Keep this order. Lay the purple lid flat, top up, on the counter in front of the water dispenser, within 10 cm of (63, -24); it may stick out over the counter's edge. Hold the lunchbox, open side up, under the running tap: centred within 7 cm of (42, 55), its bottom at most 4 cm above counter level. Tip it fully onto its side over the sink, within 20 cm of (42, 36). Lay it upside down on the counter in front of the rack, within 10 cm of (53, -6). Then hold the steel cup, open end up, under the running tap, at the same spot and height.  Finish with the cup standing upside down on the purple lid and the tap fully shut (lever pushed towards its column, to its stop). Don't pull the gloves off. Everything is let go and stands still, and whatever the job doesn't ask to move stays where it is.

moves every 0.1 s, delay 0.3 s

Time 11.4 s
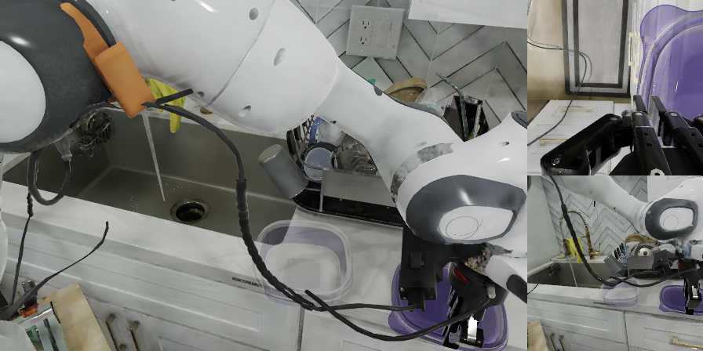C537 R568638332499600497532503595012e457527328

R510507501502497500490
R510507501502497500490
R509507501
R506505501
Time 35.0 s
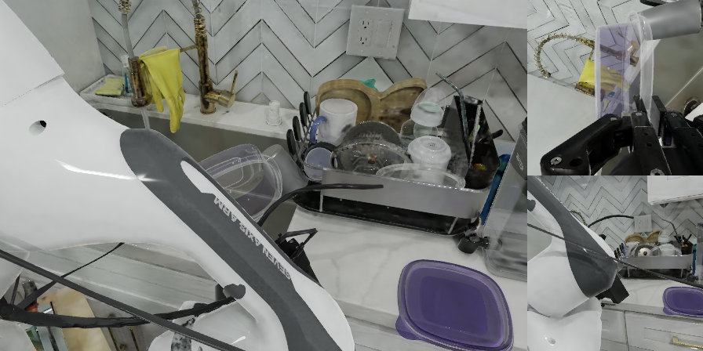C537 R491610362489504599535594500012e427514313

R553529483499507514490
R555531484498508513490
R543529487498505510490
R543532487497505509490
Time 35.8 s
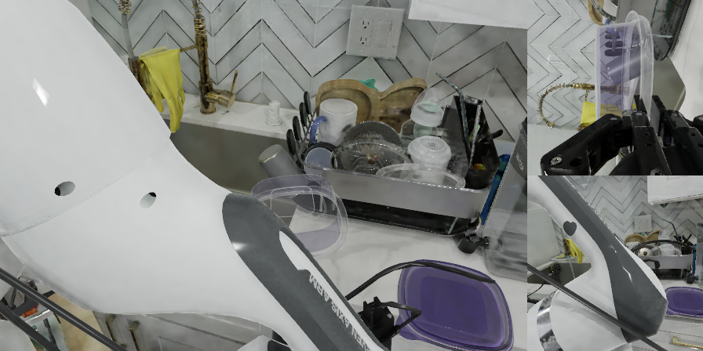C537 R515618353504504600510599496012e445520310

R529545494497503506490
R522538497497501504490
R516536499497500503490
R512533501497499501490
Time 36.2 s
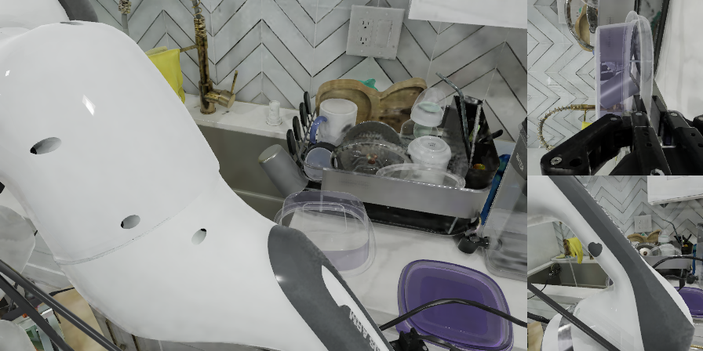C537 R523623350510505599502600495012e451524309

R510532501497499501490
R509531501497499500490
R508530501497499499490
R508529502497499499490
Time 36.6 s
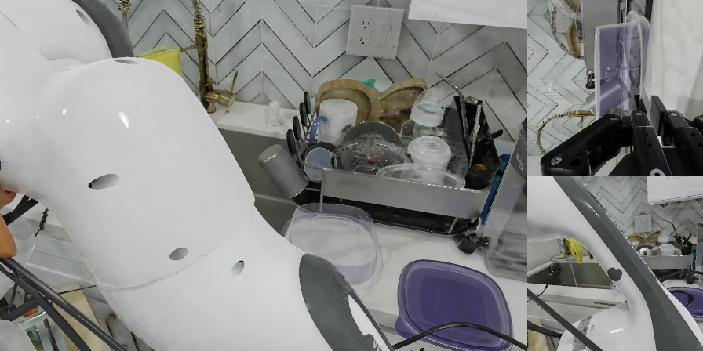C537 R526629350511505599499600495012e457527308

R507529502497499498490
R507529502496499498490
R506527501496499497490
R506524501496499497490
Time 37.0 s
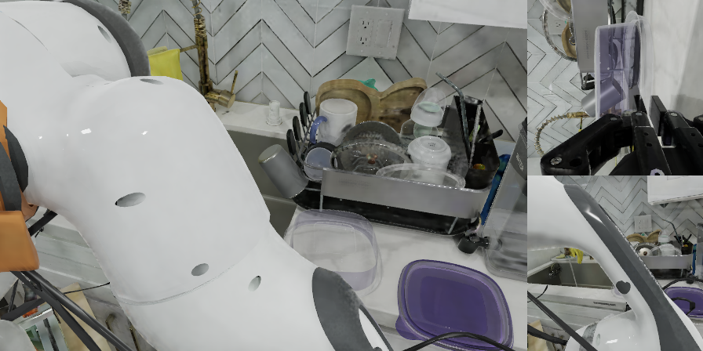C537 R527633349512505599497600495012e459529308

R506521501497499497490
R506519502497499497490
R506518502497499497490
R506518502497498497490
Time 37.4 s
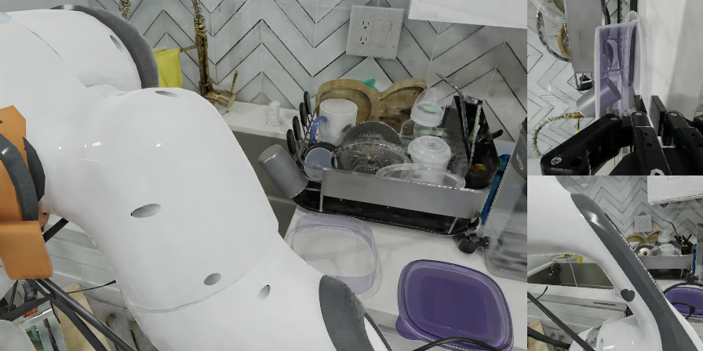C537 R527635349512506599496600495012e461530308

R505516502498499498490
R503512501
R501507500
R501502499
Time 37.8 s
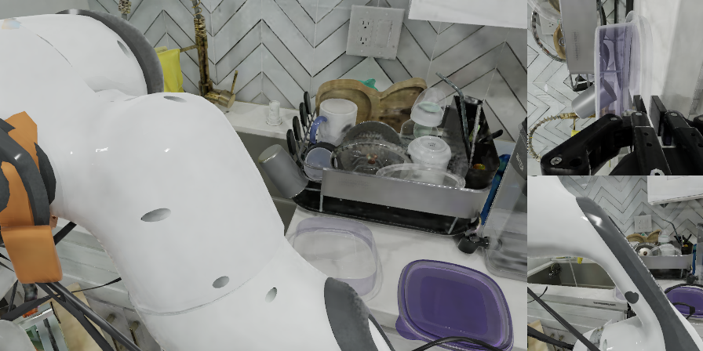C537 R528637350511507599498600493012e462531308

hold
R500498499
R499498499
R499498499
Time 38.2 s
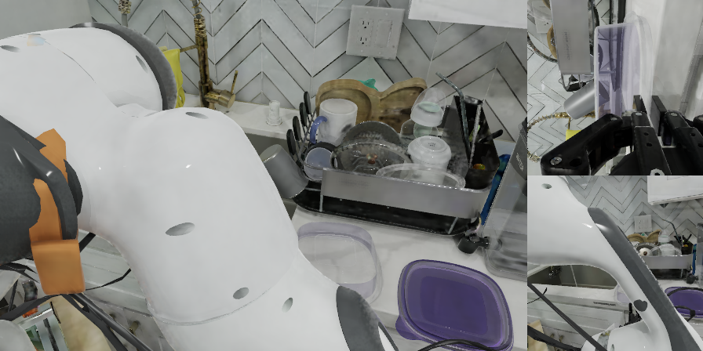C537 R528640350511508599499600492012e464533307

R499498499
R499498499
R499498500
R498498500
R498498500
R498498500
R498498500
R498498500
R498498500
R498498500
R499498500
R499498500
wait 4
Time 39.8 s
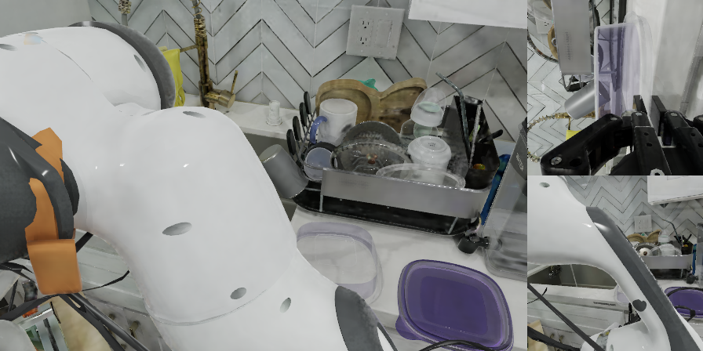C537 R528640350511507599499600493012e464533307

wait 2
R500500500499499500521
R500500500499499500521
R500500500499499500521
R500501500499499500512
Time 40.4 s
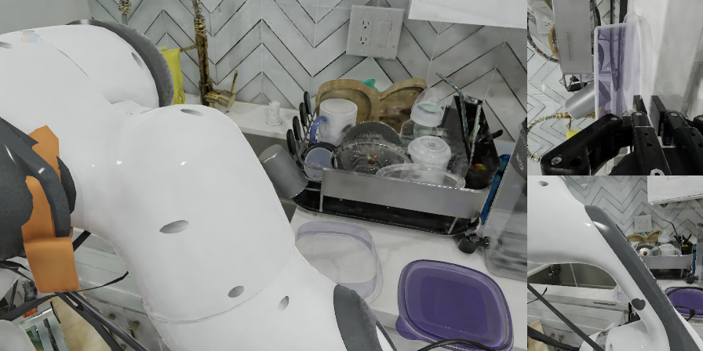C537 R528640350511507599499600493012e464533307

hold
R500502500
R499502500
hold
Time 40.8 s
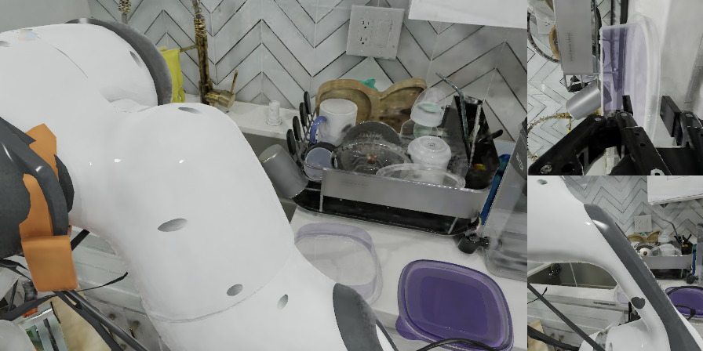C537 R528639350511508599499600493033e463532307

hold
hold
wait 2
R499496488500500498521
R496492476500500495521
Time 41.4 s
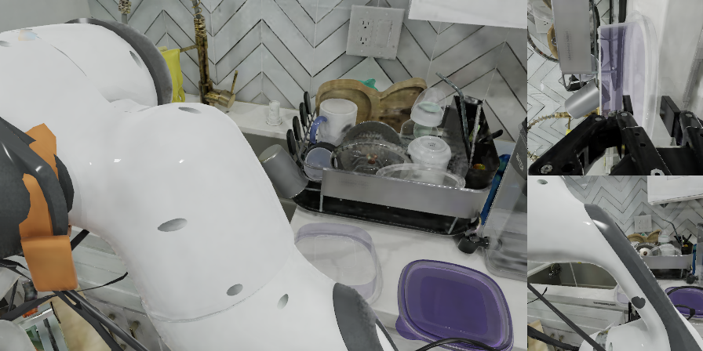C537 R528640350511508599499600492032e463532307

R494483475500500489518
R492473478500499483509
R490463489501498476500
R488458498501498472500
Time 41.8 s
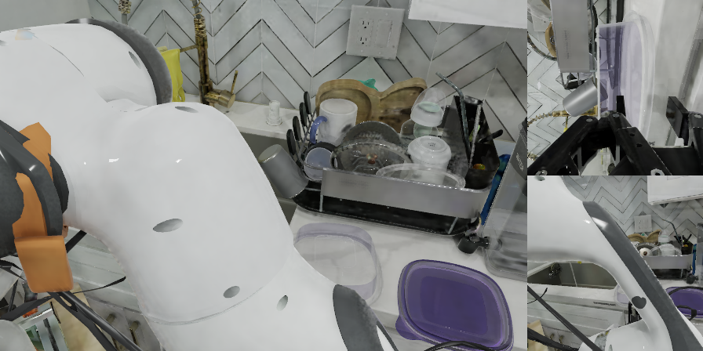C537 R528639346510510599501599489053e462532307

R485455504501498470500
R483455507501498470500
R480458510501498469526
R479462512501498469526
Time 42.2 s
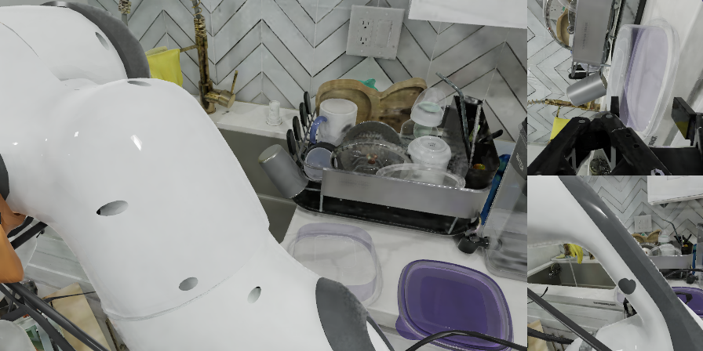C537 R527632342510510599520597488053e458528306

R477470518500499469523
R475476523500499469514
R474483529499499469506
R475487532499500469500
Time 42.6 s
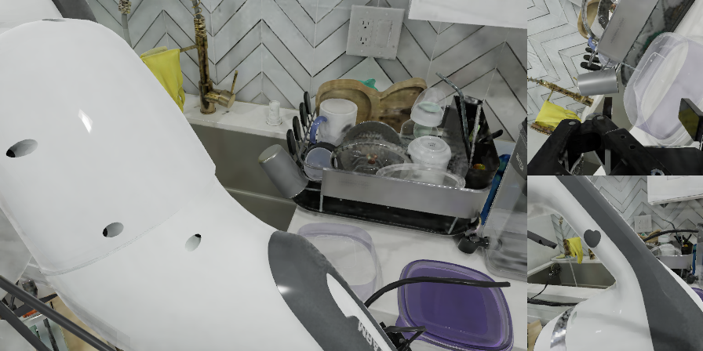C537 R524620345510508599551585488074e448522308

R478491533498501469500
R480491533498503469500
R481491533498503469500
R481490533498504469500
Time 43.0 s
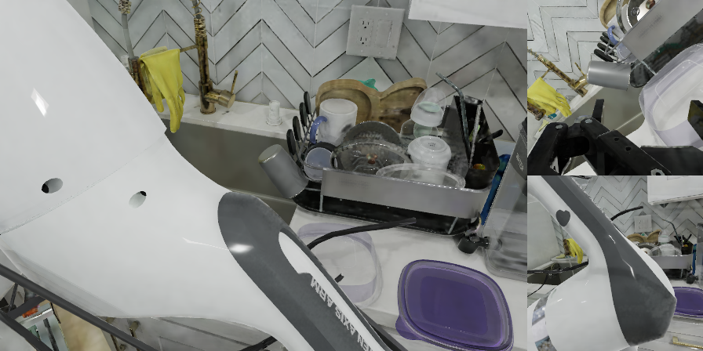C537 R517616351508507599571570489079e442519310

R482490533498504469500
R482490532498504469500
R481491532498503469500
R481491531498503469500
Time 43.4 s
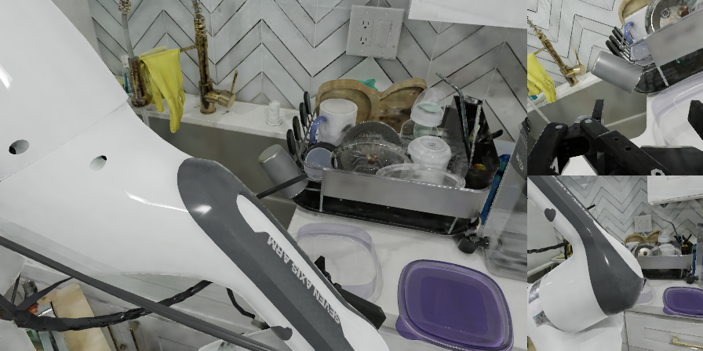C537 R512614360509507599588546489080e435516312

R483493532498503469500
R485494534498504469500
R489497537499504470500
R492500539499504470500
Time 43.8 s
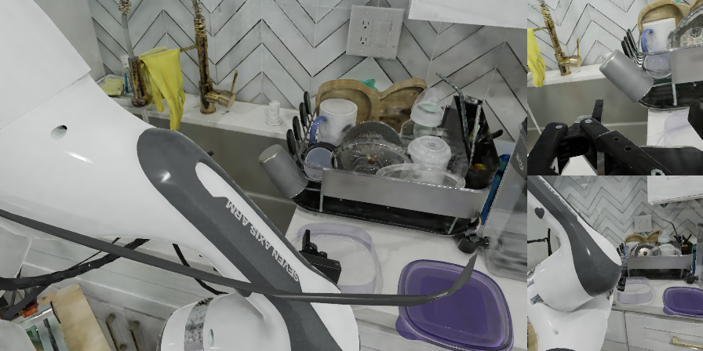C537 R506612369510506599598518489080e427514315

R496503542499504470500
R499506543498504470500
R500507544498504470500
R501508543498503470500
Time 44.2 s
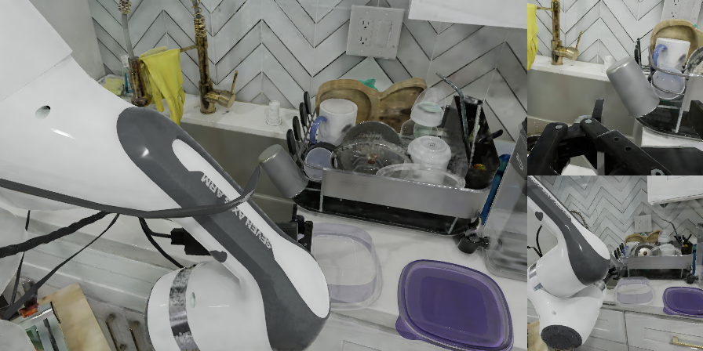C537 R502611379512504599599488489080e422513317

R503509544499503472500
R505511545499503474500
R508512547499504480500
R511512546500503485500
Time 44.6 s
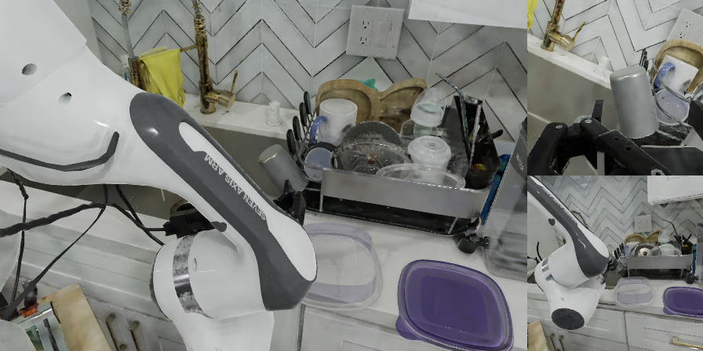C537 R501611392513502599591460489080e423513320

R513511541500503490500
R514510535500503494500
R515510529500503496500
R514509524501503498500
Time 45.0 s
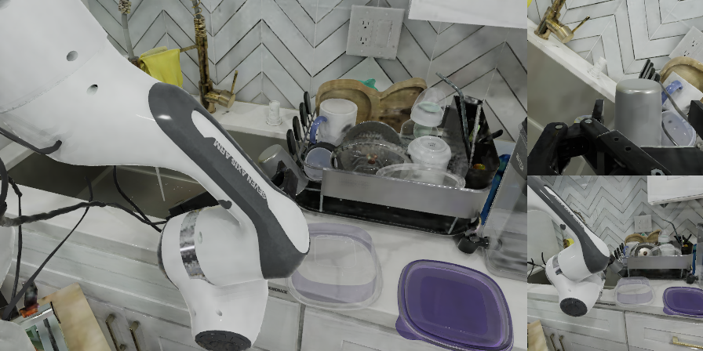C537 R500612405514500599581443489080e425513323

R513508521501503498500
R512508517501503499500
R511509515501503499500
R510508514501503499500
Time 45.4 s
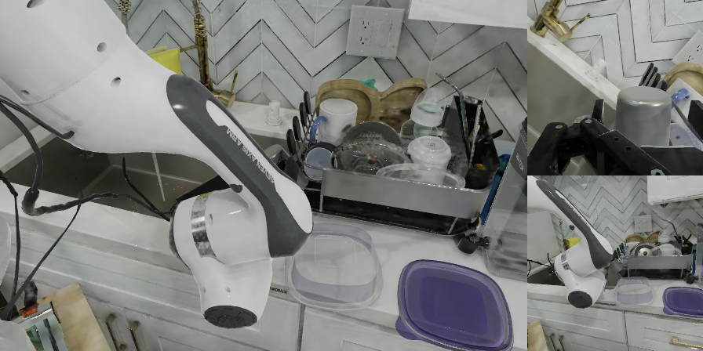C537 R501613413513499599579440489080e428514325

R510508514500503499500
R510508514500503499500
R509508513500503499500
R509507510501503499500
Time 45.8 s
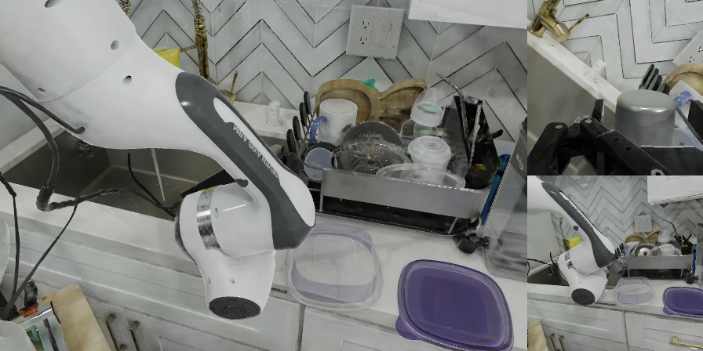C537 R502613417513499599579440489080e430515326

R508508507501503499500
R508508505501503499500
R508508504501504499500
R508507504501504499500
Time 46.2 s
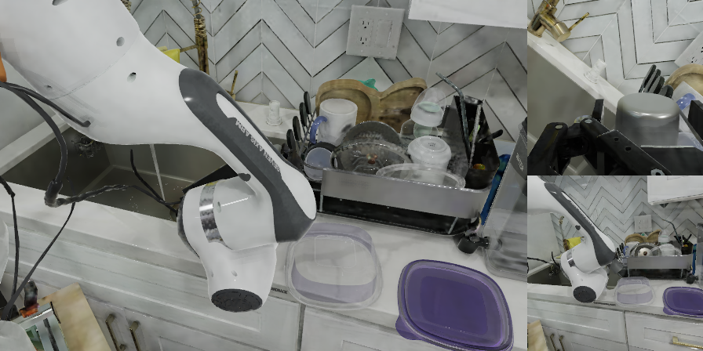C537 R503613419513499599579440489080e430515327

R506507503
R504505502
R503502501
hold
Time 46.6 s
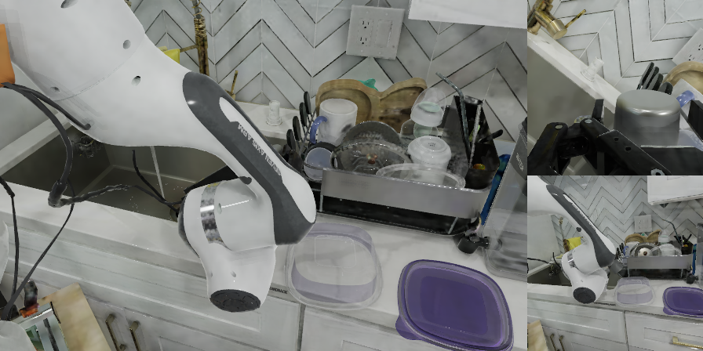C537 R504614420515499599579440487080e432515327

hold
R500498499
R499499499
R499499499
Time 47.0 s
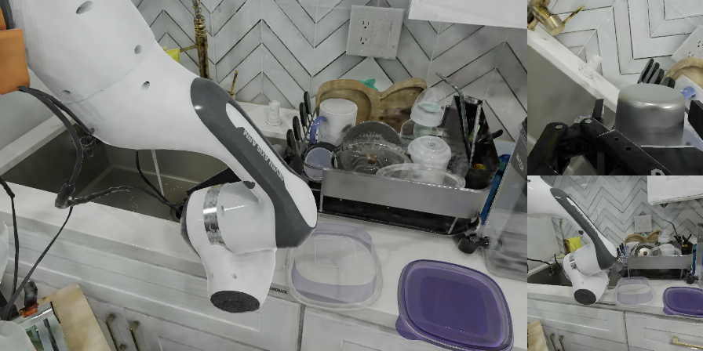C537 R505615421516498599578439486080e433516328

R499499499
R499499498
R499499498
R499499498
R499499499
R498499499
R498499499
R498499499
R499499499
R498499499
R498499499
R498499499
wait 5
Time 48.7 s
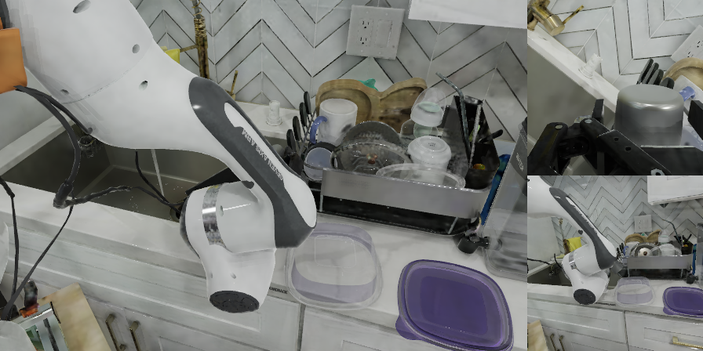C537 R505615420516498599578439486080e433516328

hold
R501500500500499500460
R501500500500499500460
R501500500500499500460
R500500501500499500460
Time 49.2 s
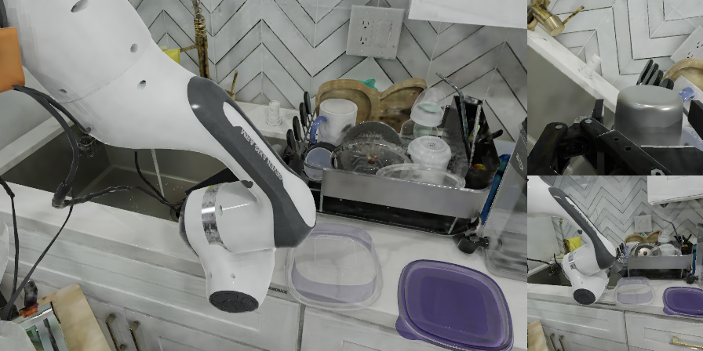C537 R504615420516498599578439486078e433516328

R500501501500499500460
R499501501500499500460
R499501501500499500460
hold
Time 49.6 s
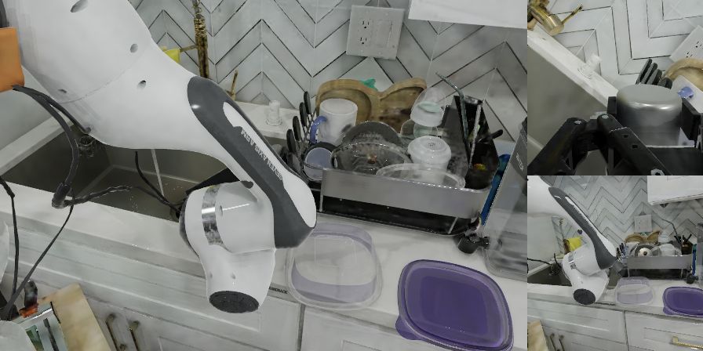C537 R505615420517498599578439486058e433516328

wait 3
R490487503
R481474505
R469457508
R459445509
R454443508499500498490
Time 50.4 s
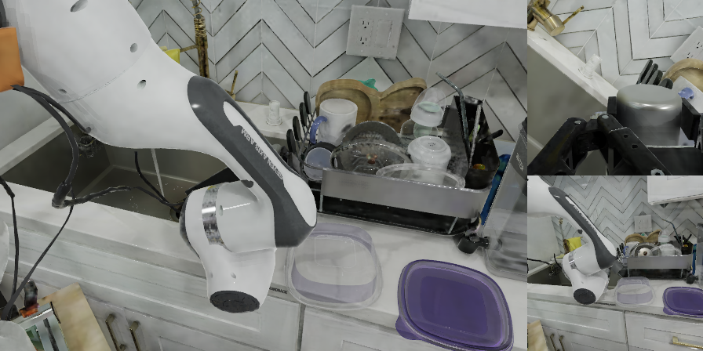C537 R504614420516498599578439486058e431515328

R453445507499500495490
R457458506499499489490
R462472506499498485490
R469486506499496481490
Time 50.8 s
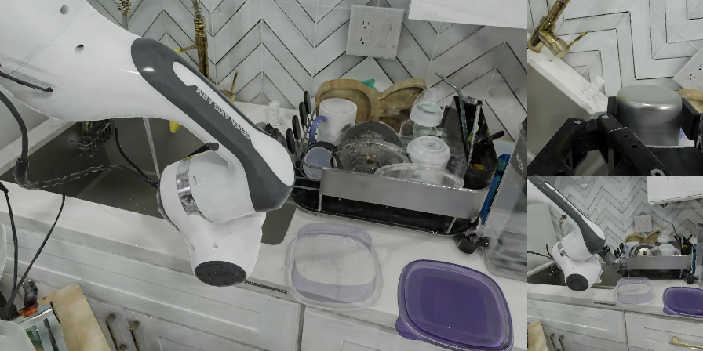C537 R495602424512499599578438490058e417513325

R474496507499495477490
R476502508499493474490
R476503509499491473490
R475502511499490473490
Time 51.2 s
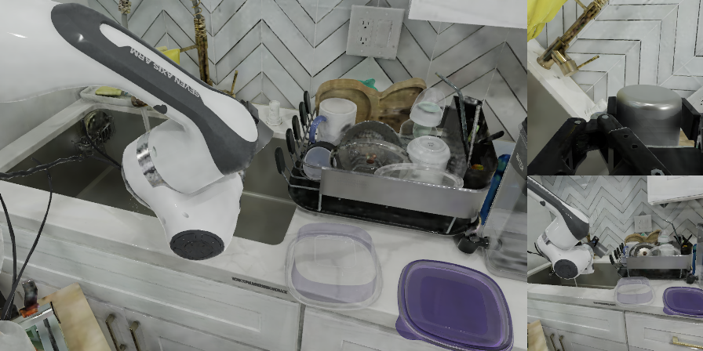C537 R484594427506499600568427495058e402512321

R475502512499489473490
R476501513500489473490
R477500515500489473490
R478500515500489473490
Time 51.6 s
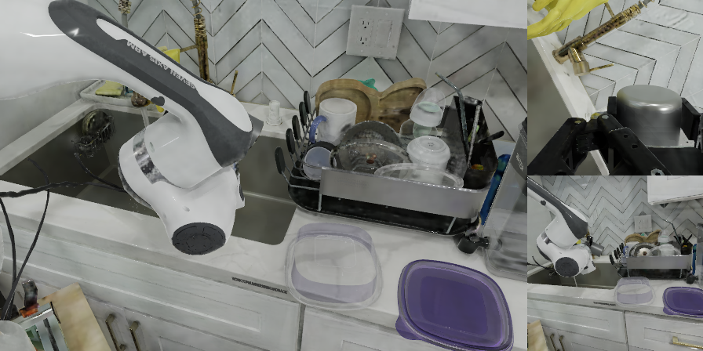C537 R476596429496503600545411505058e401512321

R478500516500488472490
R478501516500488472490
R479502516500489472490
R478505517502489473490
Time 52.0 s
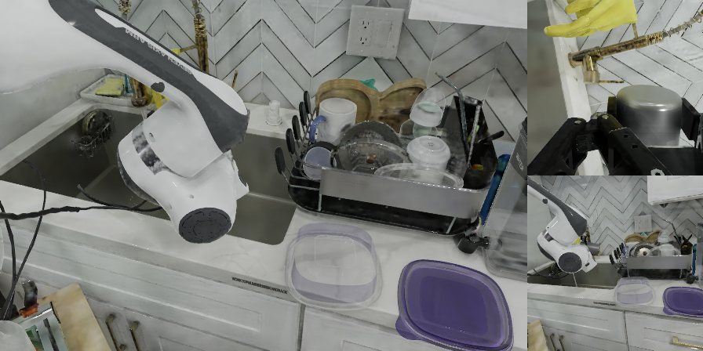C537 R470597432487507599523403510058e401512322

R478509517503489473490
R478514519505489473490
R478518520507489474490
R479522522509488474490
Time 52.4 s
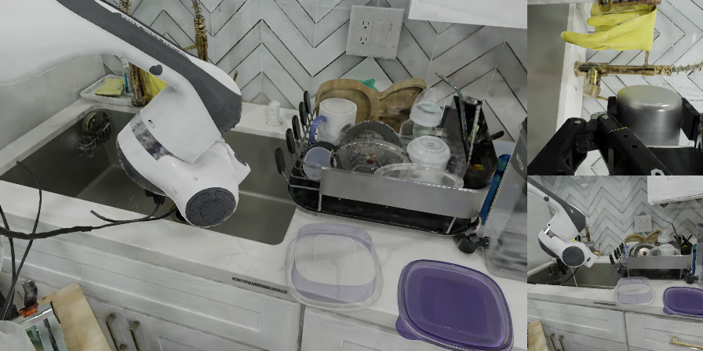C537 R462598435477511597496401511058e401513323

R478523523510487475490
R479523523511487475490
R478522524512487476490
R478522524512487476490
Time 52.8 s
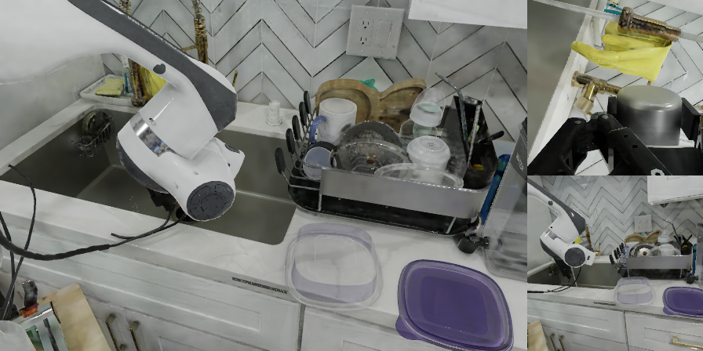C537 R453604440468514594467406503058e405513325

R477521524513486476490
R477521524513486476490
R477522524512487476490
R477523525512487476490
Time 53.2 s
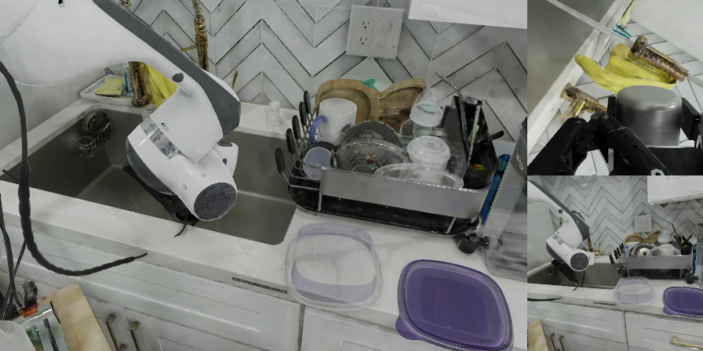C537 R447610444460514591449414491058e413513329

R477524525512487475490
R477525525512487475490
R478525525512487475490
R478527525511488475490
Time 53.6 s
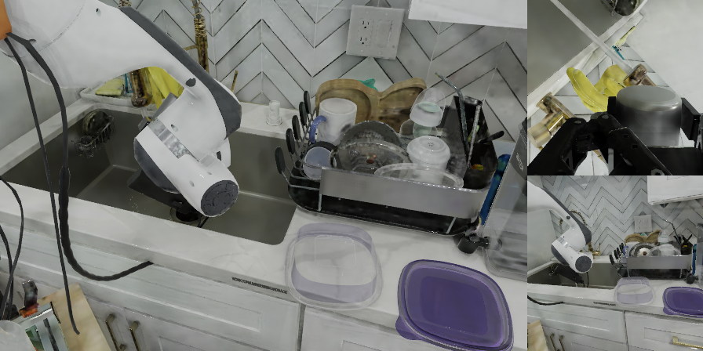C537 R439616449451515586434430474058e421514334

R478528525512488475490
R480533528512490477490
R482537531512491479490
R488533527510493484490
